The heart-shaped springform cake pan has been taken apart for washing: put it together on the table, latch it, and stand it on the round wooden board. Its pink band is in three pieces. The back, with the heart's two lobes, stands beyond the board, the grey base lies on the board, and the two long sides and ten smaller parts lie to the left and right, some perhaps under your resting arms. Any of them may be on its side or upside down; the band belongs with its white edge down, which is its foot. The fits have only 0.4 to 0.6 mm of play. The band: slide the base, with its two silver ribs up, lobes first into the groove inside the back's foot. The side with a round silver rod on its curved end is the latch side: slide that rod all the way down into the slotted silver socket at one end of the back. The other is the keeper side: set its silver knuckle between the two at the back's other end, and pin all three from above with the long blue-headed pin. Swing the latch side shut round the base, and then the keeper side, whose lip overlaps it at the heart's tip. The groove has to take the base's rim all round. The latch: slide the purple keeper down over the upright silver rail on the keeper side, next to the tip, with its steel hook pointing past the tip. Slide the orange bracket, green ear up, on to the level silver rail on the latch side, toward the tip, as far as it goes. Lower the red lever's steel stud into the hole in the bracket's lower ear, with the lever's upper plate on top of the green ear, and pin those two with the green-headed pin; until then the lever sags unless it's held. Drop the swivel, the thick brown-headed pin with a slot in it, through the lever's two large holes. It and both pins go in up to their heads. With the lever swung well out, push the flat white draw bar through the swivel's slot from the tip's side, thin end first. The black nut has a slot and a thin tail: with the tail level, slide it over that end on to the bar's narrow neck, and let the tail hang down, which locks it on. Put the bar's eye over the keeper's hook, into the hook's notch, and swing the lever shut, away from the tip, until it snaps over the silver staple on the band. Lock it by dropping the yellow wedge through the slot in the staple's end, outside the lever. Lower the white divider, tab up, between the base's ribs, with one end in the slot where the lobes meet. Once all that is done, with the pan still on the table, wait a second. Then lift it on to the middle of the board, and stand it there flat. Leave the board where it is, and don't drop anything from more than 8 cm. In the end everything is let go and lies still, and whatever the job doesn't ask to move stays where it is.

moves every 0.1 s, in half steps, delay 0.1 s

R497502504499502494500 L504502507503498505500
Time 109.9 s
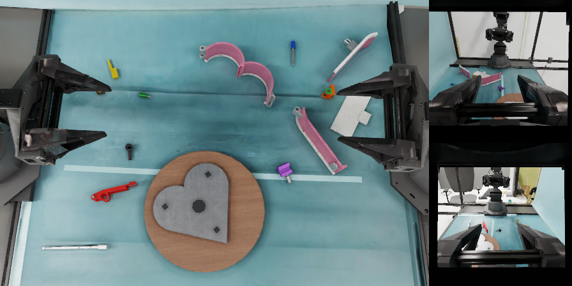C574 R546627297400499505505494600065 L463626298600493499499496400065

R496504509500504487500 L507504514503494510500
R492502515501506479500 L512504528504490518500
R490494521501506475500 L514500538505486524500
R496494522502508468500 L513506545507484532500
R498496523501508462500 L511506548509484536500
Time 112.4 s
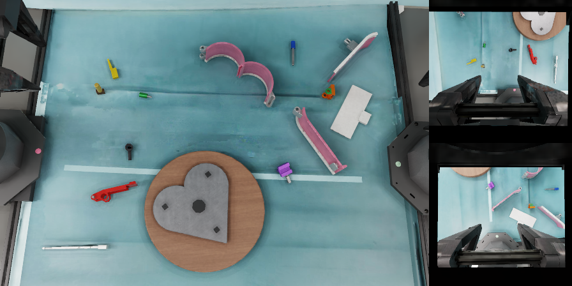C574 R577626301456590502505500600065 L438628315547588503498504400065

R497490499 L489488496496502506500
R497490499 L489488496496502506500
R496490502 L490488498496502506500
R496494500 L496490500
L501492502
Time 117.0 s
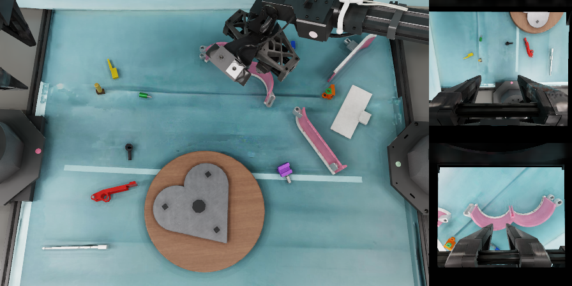C574 R523681344496600498426499567023 L435626314542591499496501400065

R485494510504492498500
R488492508504492500500
R490490507503492501500
R489488505503494501500
R488488504503494501500
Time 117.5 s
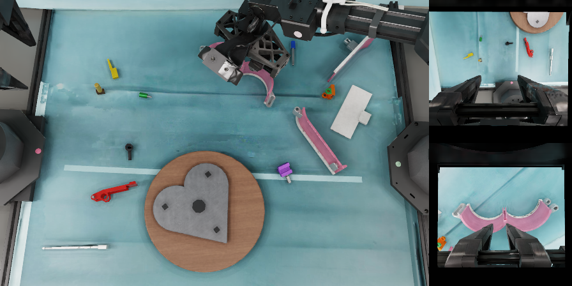C574 R520684347499600498422500563023 L435626314542591499496501400065

R488488504503494501500
R490484503
R495480498
R498478496
R501478497
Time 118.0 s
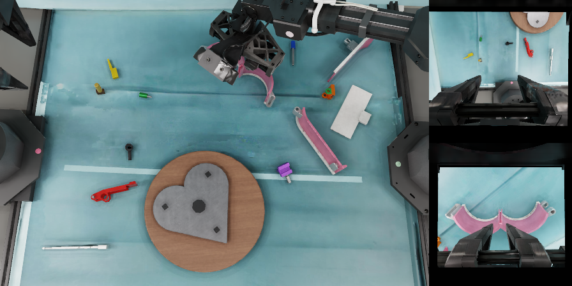C574 R519686348500600499421501561023 L435626314542591499496501400065

R501478497
R501478497
R498478496
R498478496
R498482496
R499486498
R500494500
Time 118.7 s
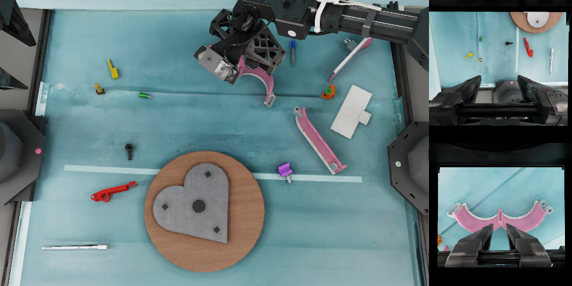C574 R518684347499600499421499561023 L435626314542591499496501400065

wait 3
R500514500
R500524500502500499500
R502528499
R500532496
R502534495
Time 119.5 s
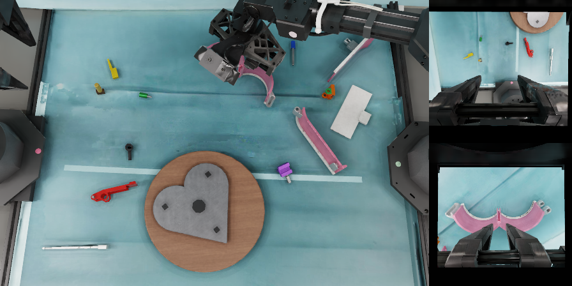C574 R518684348497600501420497560023 L435626314542591499496501400065

R504534496
R505536497497500495500
R505538497497500495500
R507538496497500495500
R507538496496500493500
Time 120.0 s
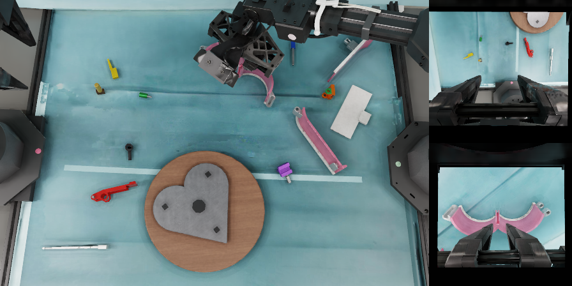C574 R517686348496600502420496560023 L435626314542591499496501400065

R507538496496500493500
R507540496497500495500
R505532497
R507532496497500495500
R507528496497500495500
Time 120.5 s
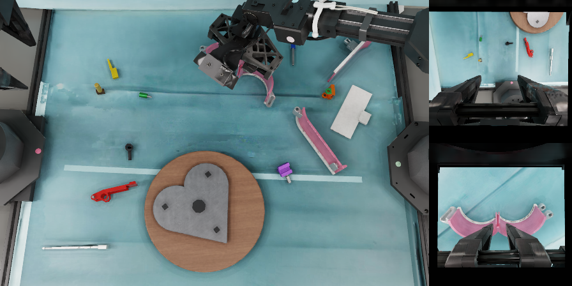C574 R517688348496600501420496560023 L435626314542591499496501400065

R507528496497500495500
R507528496496500493500
R507526496496500493500
R505520497
R502508499
R502504499
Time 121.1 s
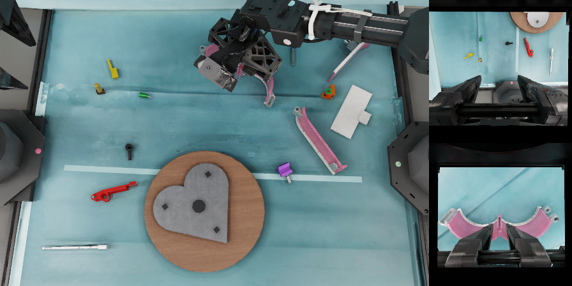C574 R518691347499600500420499560023 L435626314542591499496501400065

hold
hold
hold
R498500501500500500478
R498500501500500500478
R498498501501500502491
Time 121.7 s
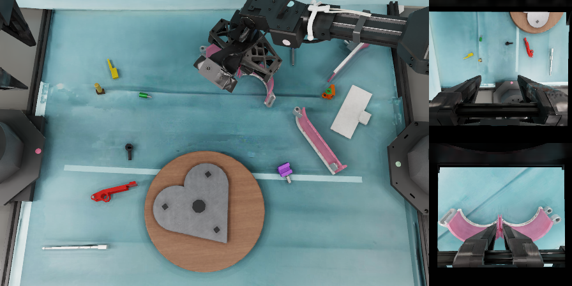C574 R518692347499600500420500560008 L435626314542591499496501400065

R498500501501500502493
R500498500500500500493
R500498500500500500493
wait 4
R500482500
R498464501
R496448502
R493434504
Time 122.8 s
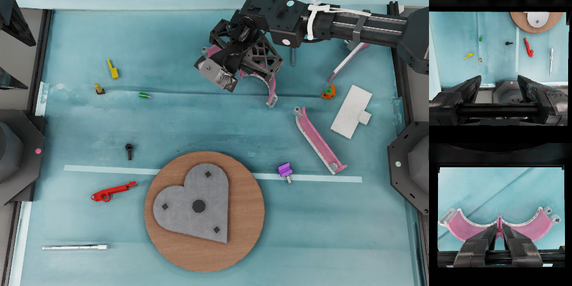C574 R519691347502600499420502560008 L435626314542591499496501400065

R488444504504510507493
R486462503504518507493
R481476503504526507493
R479482502504530507493
R480488501503528505493
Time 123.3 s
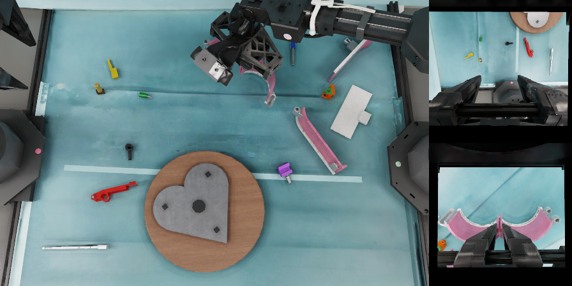C574 R518686347501600499429501570008 L435626314542591499496501400065

R484492499502522504493
R486496498502516504493
R487498500502512504493
R489504501501508502493
R491508500
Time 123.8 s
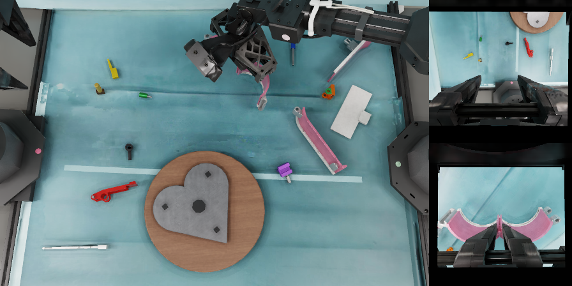C574 R517686347500600500437500578008 L435626314542591499496501400065

R492510502
R494510501
R496512500
R496516500
R499516498
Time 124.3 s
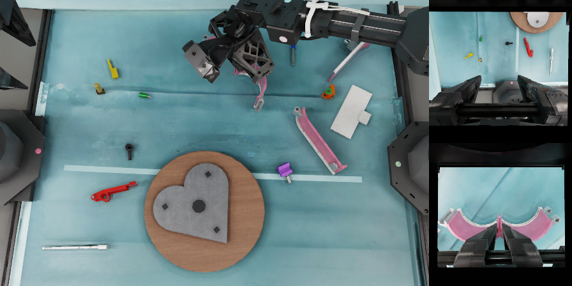C574 R516688347499600500438499578008 L435626314542591499496501400065

R501510497
R501506497
R501504497
R501504497
R501504497
R501504497
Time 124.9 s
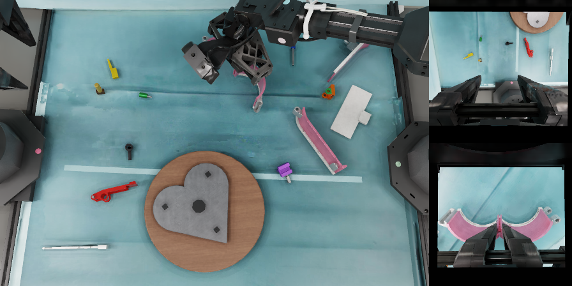C574 R516689347499600500438499579008 L435626314542591499496501400065

R501504497
hold
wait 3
R500504500
R500512500
R500510500
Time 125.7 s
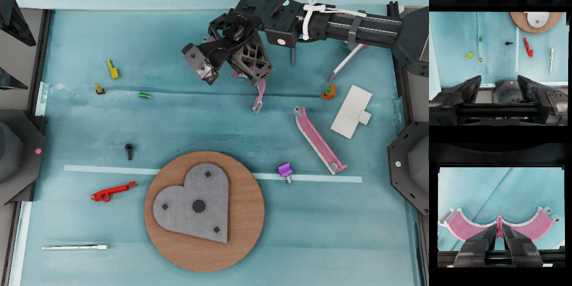C574 R516691347499600500438499579008 L435626314542591499496501400065

R500506500
hold
hold
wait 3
R500500500500498500514
R500500500500498500509
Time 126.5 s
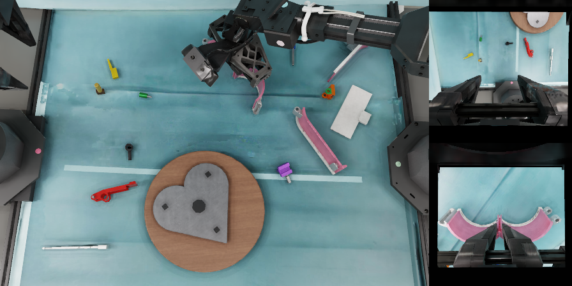C574 R516691347499600500438500579010 L435626314542591499496501400065

R500500500500498500505
hold
hold
hold
hold
hold
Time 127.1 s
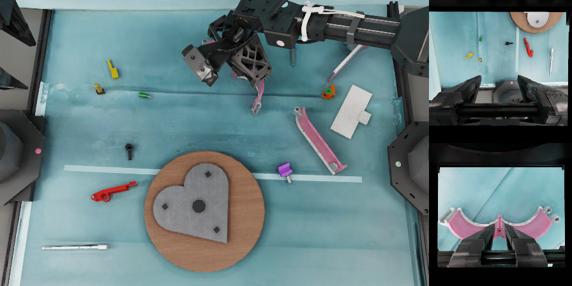C574 R516691347499600500438500579016 L435626314542591499496501400065

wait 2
R500486500
R501472502
R498458501
R493442504
R483448479503508505500
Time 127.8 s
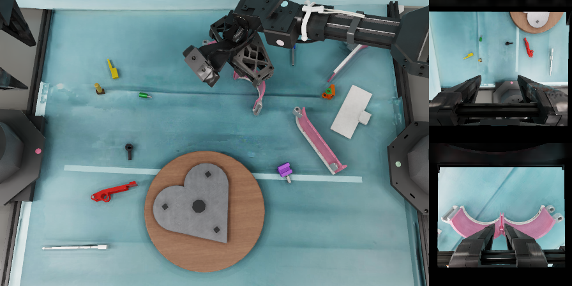C574 R517690346503600498438503578016 L435626314542591499496501400065

R472458453504518507500
R465470430504522509521
R466474419504522507521
R474478421503522505512
R477482427503524505500
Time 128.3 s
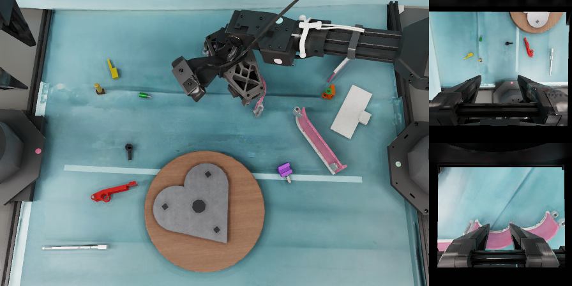C574 R512687332502600499450502587036 L435626314542591499496501400065

R477482427503524505500
R476482425503524505500
R477480422501524506500
R476482420501524506500
R475482423503522505500
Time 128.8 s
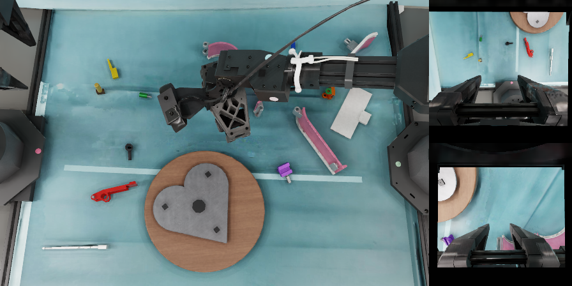C574 R508688314502600499468501595037 L435626314542591499496501400065

R473482424503524505500
R470484423504524507500
R470488426503524505500
R469492424503522505500
R469494424502524504500
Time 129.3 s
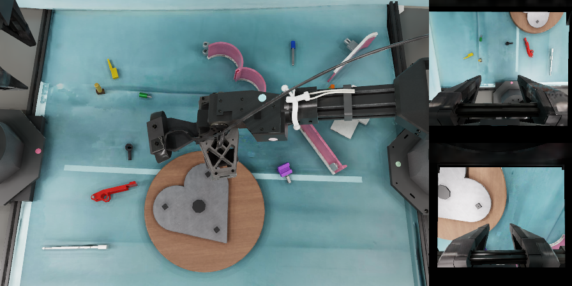C574 R504687296501600500486500599037 L435626314542591499496501400065

R470494426500524504500
R471494429500522504500
R473494437502520504500
R476494447502516504500
R477494458502514504500
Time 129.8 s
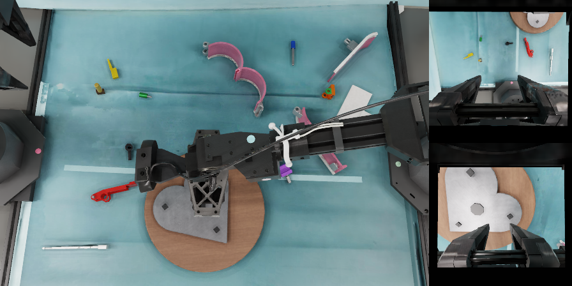C574 R500687280501600500502500600037 L435626314542591499496501400065

R481492471500510504500
R482492478500508504500
R482490482500508504500
R485492483500508504500
R485492483500508504500
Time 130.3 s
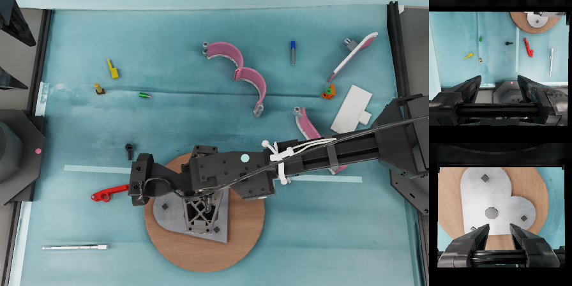C574 R498687275501600500507500600037 L435626314542591499496501400065

R485490483500508504500
R485490483500506504500
R486492485500506504500
R487490491500504504500
R488490495
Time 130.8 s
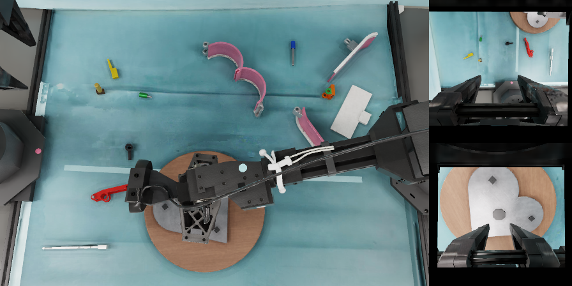C574 R498688271501600500510500599037 L435626314542591499496501400065

R489490501
R489490501
R489490501
R489490501
R489492501
R494496501
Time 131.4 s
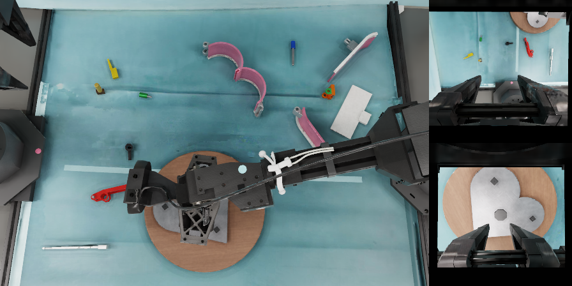C574 R497687271500600500511500599037 L435626314542591499496501400065

hold
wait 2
R499514503
R500524504499502498500
R501526506
R504528504
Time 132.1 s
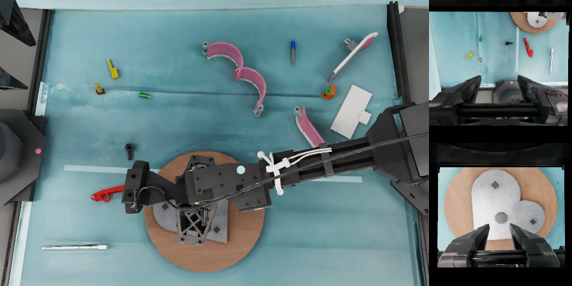C574 R495689271499600500511500599037 L435626314542591499496501400065

R505524506
R506524508
R508526507
R508528507
R510526506
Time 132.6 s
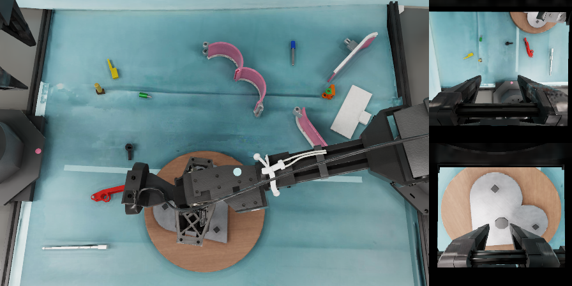C574 R495692271498600500512500599037 L435626314542591499496501400065

R510526506
R510520506
R510516506
R510510506
R510508506
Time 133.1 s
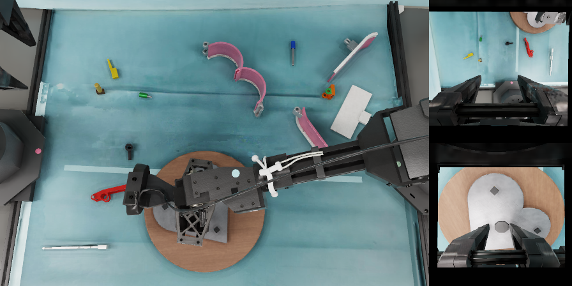C574 R495694271498600500512500599037 L435626314542591499496501400065

R510508506
R510508506
R506506504
R506506504
R506506504
R505504502
R504504503
R504504504
R504504503
R504504504
R504504504
R504504503
R504504503
R504504504501500497463
R506504504501500497463
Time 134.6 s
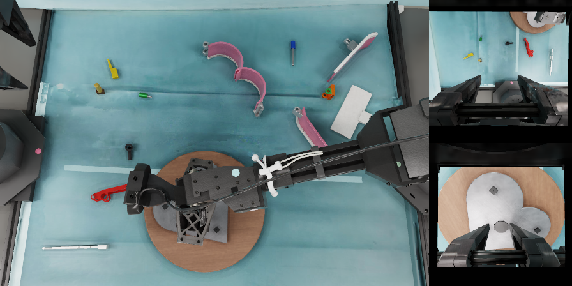C574 R495695271499600500512501599031 L435626314542591499496501400065

R504504500501500497475
R504504498502500499475
R504504498502500499475
R505506497
R504504500
R504506500
R504504498
R504504498
R504504498
R504504498
R504504498
R504504498
R504504498
R504504498
R504504498
R504504498
R504496498
R504490498
R504482500
R504474498
R499458498
R496444496
